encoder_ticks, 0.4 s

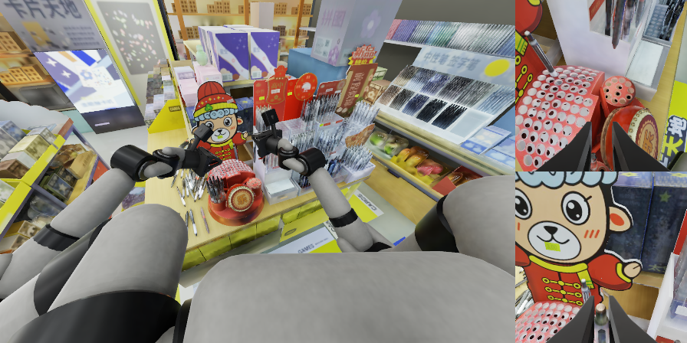R joints -2 12 -26 -128 10 42 -7, 578 57 345, 76 62 -19, 63 -78 0, 9. L joints 16 63 26 -144 52 46 -29, 490 185 303, 57 -60 -56, -73 -68 0, 14. Torso joints 709. Base. Camera 64 63 676, 71 -3 -71, -2 -100 2
2026,2188,1748,588,2164,2521,1970,9,2229,2770,2341,405,2634,2574,1715,14,709,0,0,2048

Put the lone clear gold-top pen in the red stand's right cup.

2055,2199,1739,640,2140,2444,1957,0,2229,2770,2341,405,2634,2574,1715,15,709,0,0,2048
